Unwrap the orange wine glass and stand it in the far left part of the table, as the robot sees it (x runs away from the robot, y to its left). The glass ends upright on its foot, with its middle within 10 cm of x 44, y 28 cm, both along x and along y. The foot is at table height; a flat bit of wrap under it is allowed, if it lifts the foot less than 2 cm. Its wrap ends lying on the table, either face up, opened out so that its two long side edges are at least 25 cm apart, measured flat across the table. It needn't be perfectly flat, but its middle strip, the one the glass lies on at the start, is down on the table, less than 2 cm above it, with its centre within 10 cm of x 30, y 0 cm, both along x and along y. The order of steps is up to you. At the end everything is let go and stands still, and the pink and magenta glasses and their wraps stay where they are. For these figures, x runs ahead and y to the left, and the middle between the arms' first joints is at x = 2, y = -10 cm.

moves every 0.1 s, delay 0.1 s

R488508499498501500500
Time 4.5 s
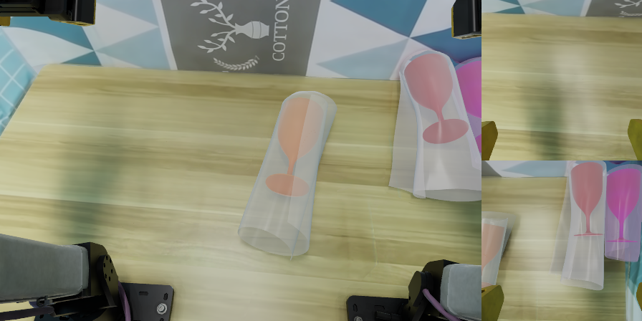C556 R573568334504589545600499494094 L436565342501587549600500496094

R475517498496502501500
R468521497495503501500
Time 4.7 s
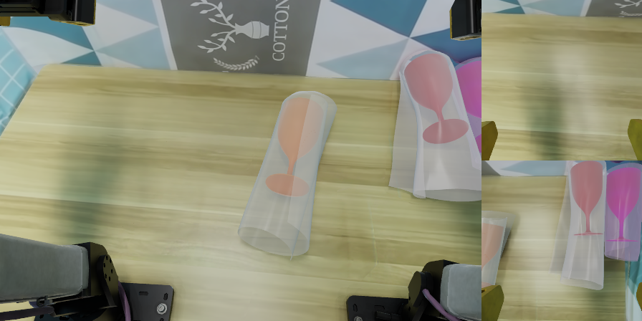C556 R570571334503591542600498496094 L436565342501587549600500496094

R468520496496507501500
R471518497497509501500
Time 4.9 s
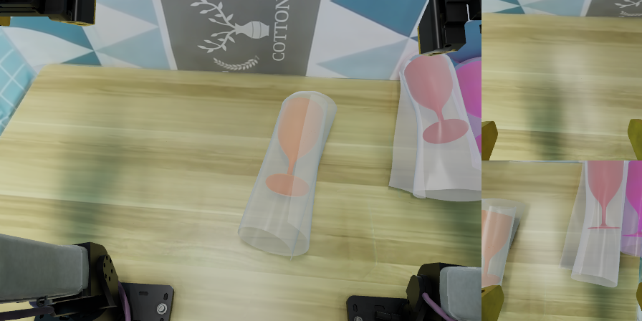C556 R563575333502593538600499497094 L436565342501587549600500496094

R473517498497510501500
R472519498497511501500
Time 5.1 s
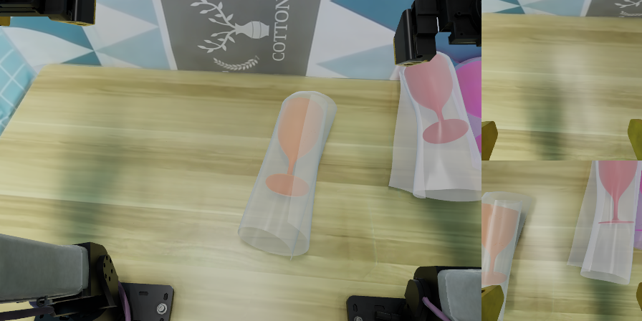C556 R557579333502594535600499496094 L436565342501587549600500496094

R471520498497511501500
R472521499496510501500
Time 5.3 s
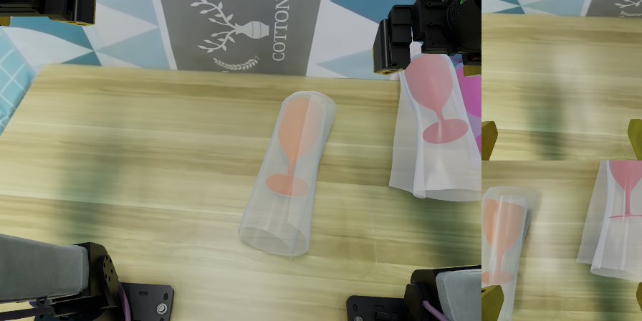C556 R551582332503594533600499494094 L436565342501587549600500496094

R472521499496511501500
R471523501495511500500
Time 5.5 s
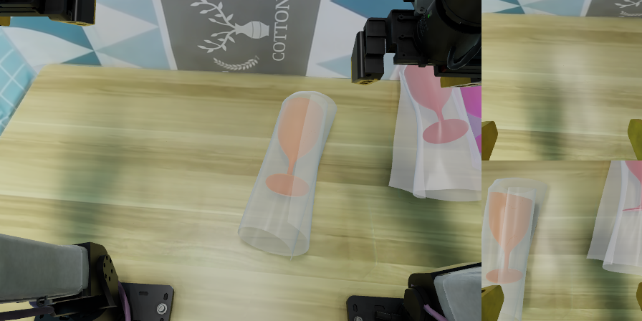C556 R546585332503595530600500491094 L436565342501587549600500496094

R471523500495510500500
R471524500495510500500
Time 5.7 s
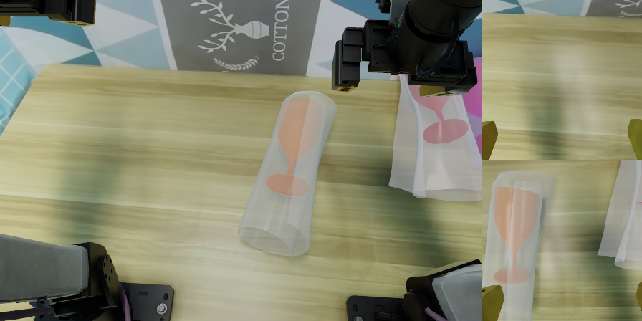C556 R540589331504596527599499489094 L436565342501587549600500496094

R471524499495510501500
R472523498495510501500
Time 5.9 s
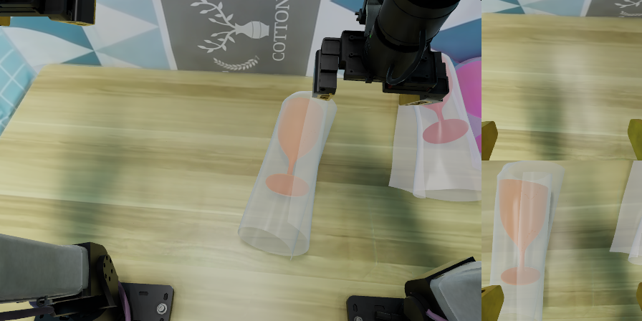C556 R535593331504597524599499487094 L436565342501587549600500496094

R471524499495510500500
R471525500495509500500
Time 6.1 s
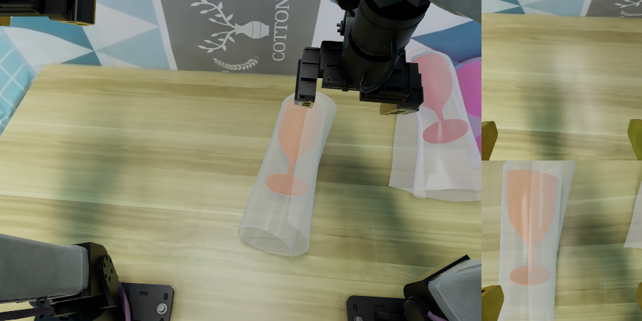C556 R530596331504598521599499484094 L436565342501587549600500496094

R473525500495508500500
R484518500497507500500
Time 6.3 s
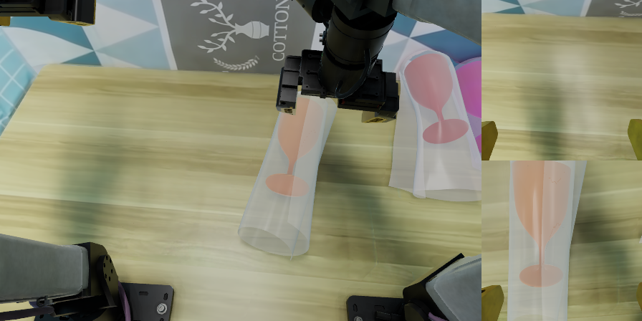C556 R525601331504598518598499482094 L436565342501587549600500496094

R488516500497507500500
R490514500497506500500
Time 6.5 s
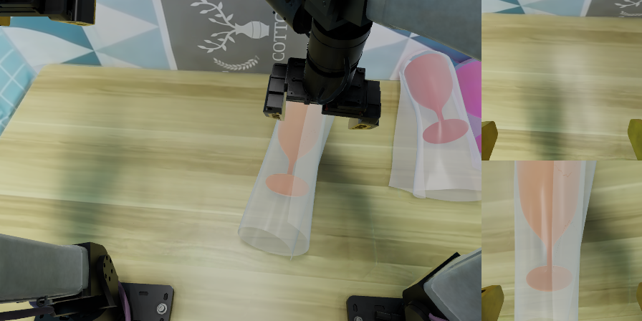C556 R522603331505598517598499480094 L436565342501587549600500496094

R489516500496505500500
R490516499496504500500
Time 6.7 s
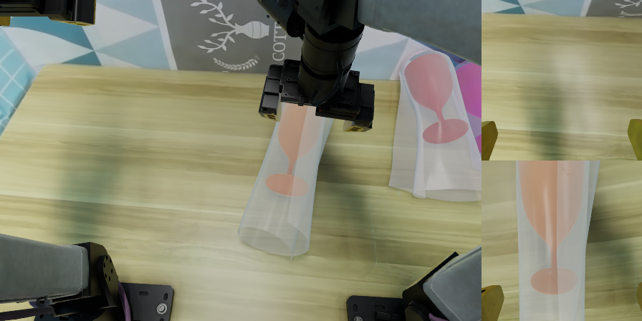C556 R521605332505599516597498478094 L436565342501587549600500496094

R492513498497503500500
R493511497497502500500
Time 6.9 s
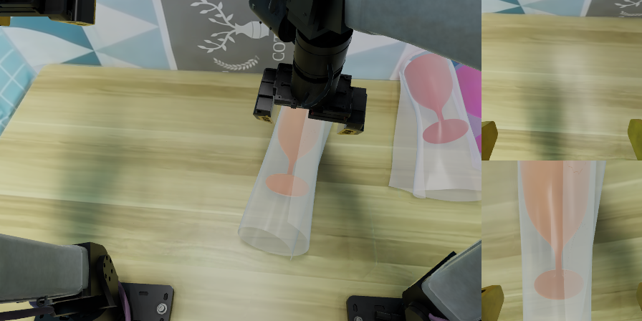C556 R519607332505599515597499477094 L436565342501587549600500496094

R494511497496502500500
R494511497496502500500
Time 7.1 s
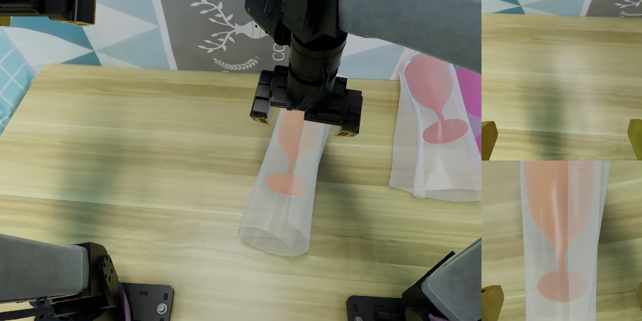C556 R518608332505599515597499476094 L436565342501587549600500496094

R495511497496502500500
R495509496496502500500
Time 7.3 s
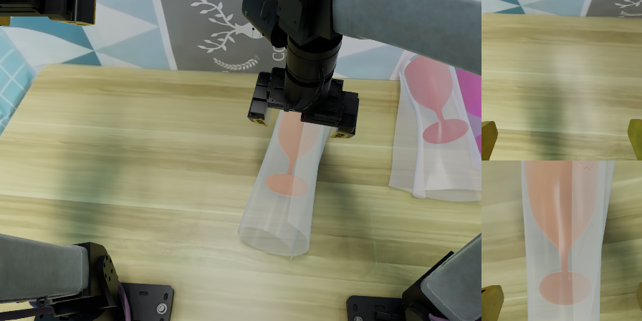C556 R517609333505599514597499476094 L436565342501587549600500496094

R497507495497502500500
R499505495497501499500
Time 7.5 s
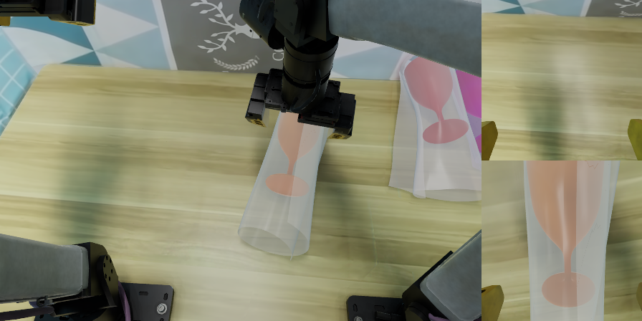C556 R517610333505599514597499475094 L436565342501587549600500496094

R500504495497501499500
R501504495497501499500
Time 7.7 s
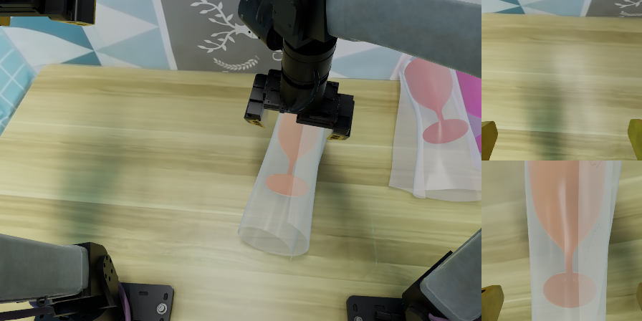C556 R516610333504599513597499475094 L436565342501587549600500496094

R501504495497501499500
R501503495
R501502495
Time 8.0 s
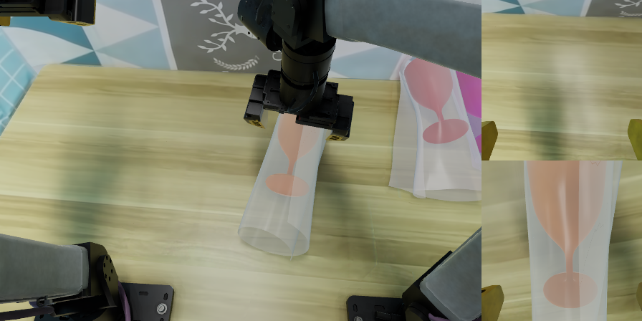C556 R516610333504599513597499474094 L436565342501587549600500496094

R501502497
R501501497
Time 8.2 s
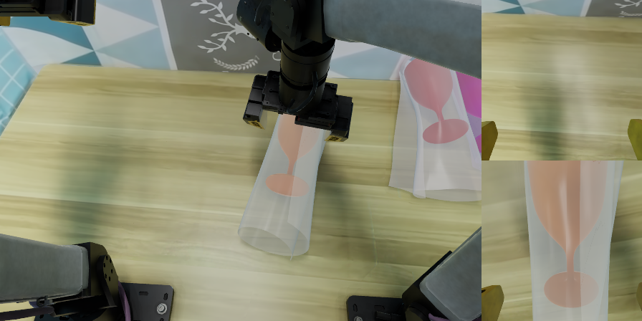C556 R516611332504599513597499474094 L436565342501587549600500496094

R501501498
hold
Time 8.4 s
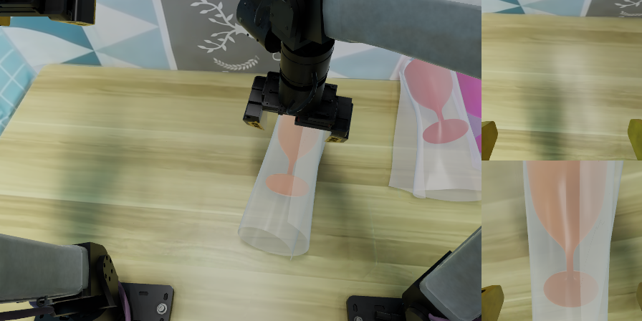C556 R516611332505599512597499474094 L436565342501587549600500496094

hold
hold
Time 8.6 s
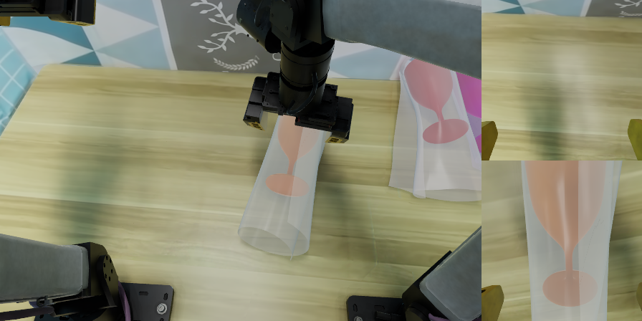C556 R516611332505599512597498474094 L436565342501587549600500496094

hold
R500514499
R499529498
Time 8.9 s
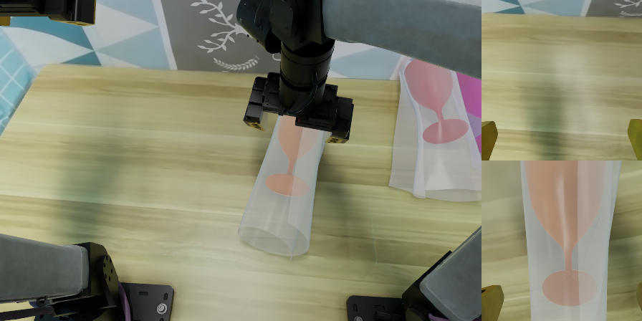C556 R517612331505599511597498474094 L436565342501587549600500496094

R499537499
R496536504503501502500
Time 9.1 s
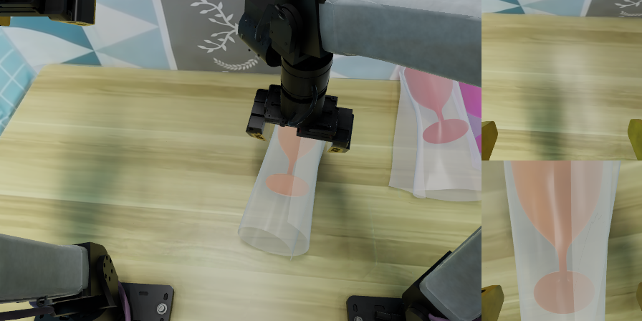C556 R518619328508599507597494475094 L436565342501587549600500496094

R493528509505501503500
R492523511505501504500
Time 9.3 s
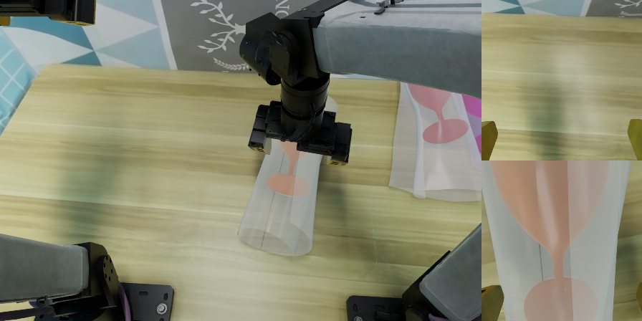C556 R518624328507599508596495474094 L436565342501587549600500496094

R494514510504501503495
R495506509504500502495
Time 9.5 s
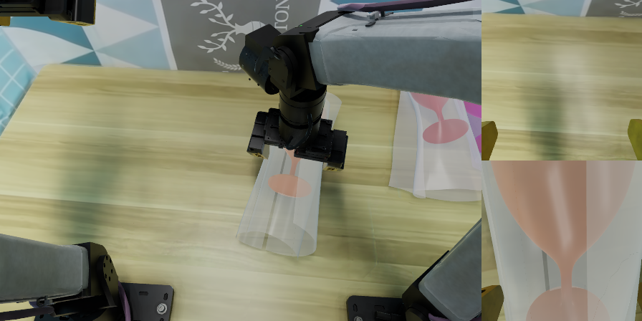C556 R518627328507599508596495474094 L436565342501587549600500496094

R496504508503500502494
R496504508503500502494
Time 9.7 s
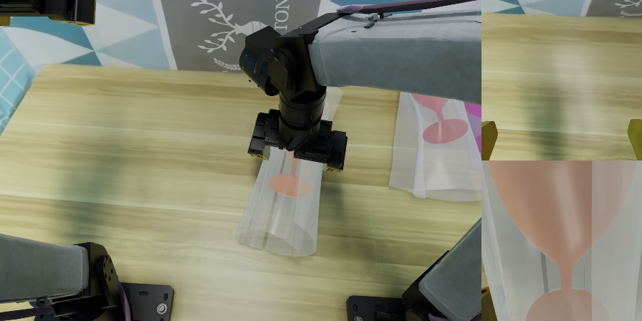C556 R518627328507599508596495474092 L436565342501587549600500496094

R496504508503500502495
R496504508503500502494
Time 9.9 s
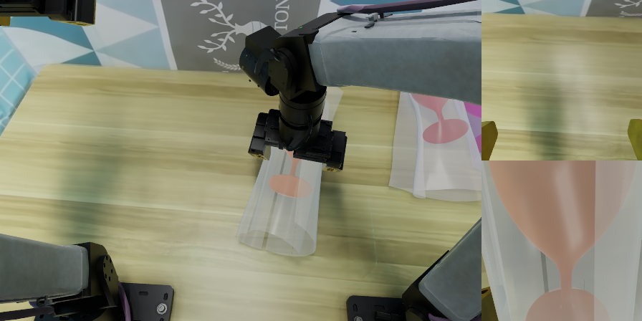C556 R518627328507599508596495474091 L436565342501587549600500496094

R496504508503500502507
R496504508503500502500
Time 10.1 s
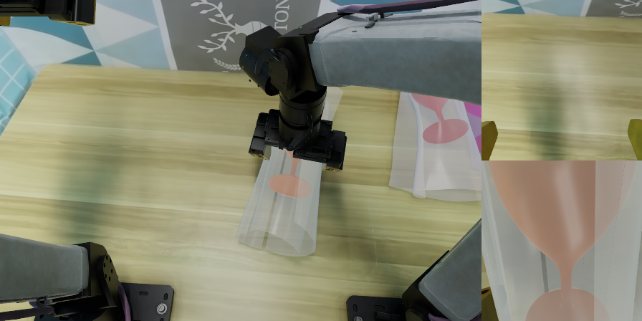C556 R518627328507599508596495474090 L436565342501587549600500496094

R487496513503497502500 L508510493502504505495
R479489519503494502500 L515521486505508511495
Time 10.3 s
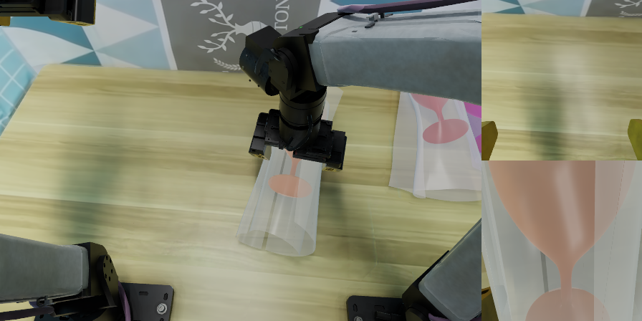C556 R518627328507599508596495474090 L436565342501587549600501496093

R478488520503494502500 L515519485505507511494
R470488524504490503500 L513514486508507513494
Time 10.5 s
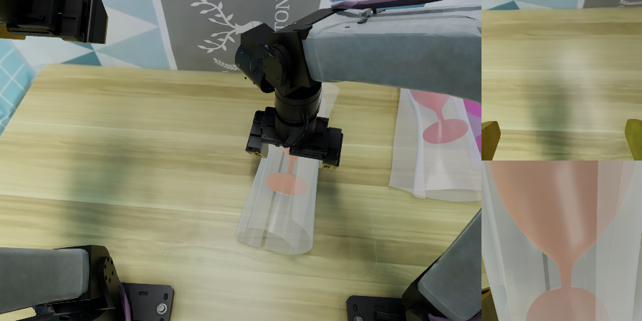C556 R514626331507599509597496476089 L441572337500588548599506488089

R466489526503486503500 L510512491510506514494
R466490525502486502507 L510517491508506513494
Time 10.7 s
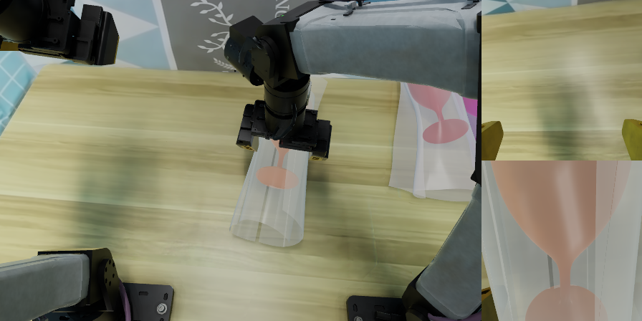C556 R510625334506599510598496481089 L443574336497585552598513484084

R464492526502484502500 L510517490508505513494
R464493525502483501507 L510515491510504514494
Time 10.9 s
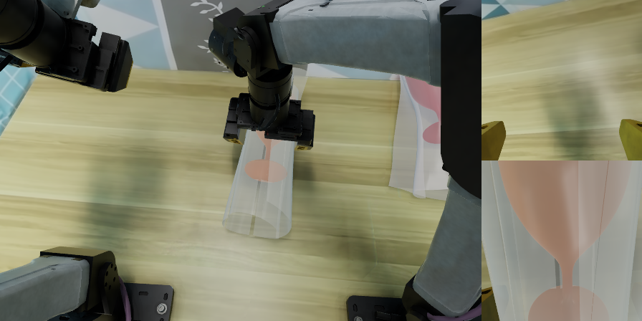C556 R504625338504599511599497487087 L446577333495584554596520478080

R466495523502484501500 L510515491509504513494
R468498522501485501500 L511516488510504514494
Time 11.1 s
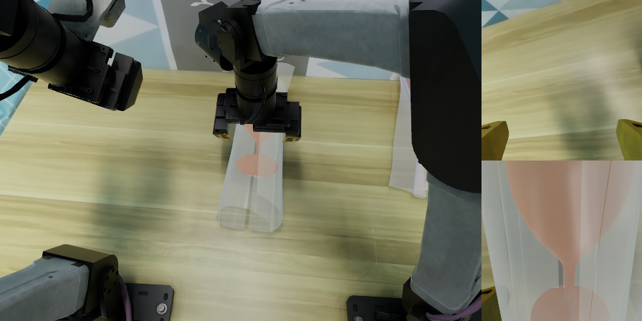C556 R499624342504599511600497495085 L450581330493582557592527472076

R471501520501486501507 L512517486511503515494
R476503517501489502500 L511515487509502513494
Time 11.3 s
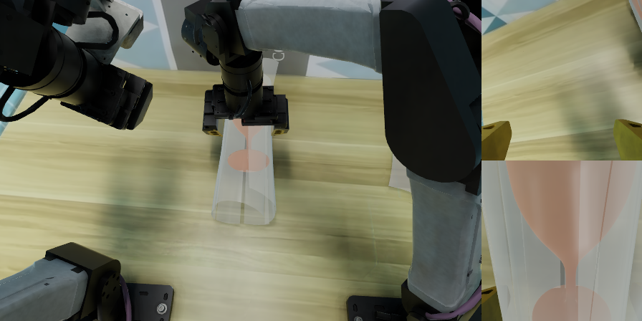C556 R495624344504599511600496500085 L453585328491579561588535467072

R481506513501491502500 L510513486509500512494
R485509510501493502500 L510513486510499513494
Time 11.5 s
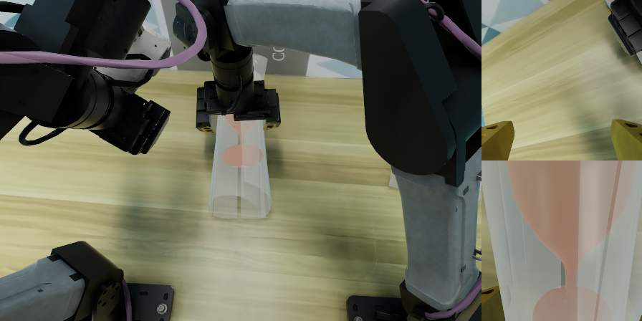C556 R493624346503599511600496504084 L457588325490576564584541465068

R486510510501494502500 L510514483509500512494
R488510509501495502514 L509516481509499513494
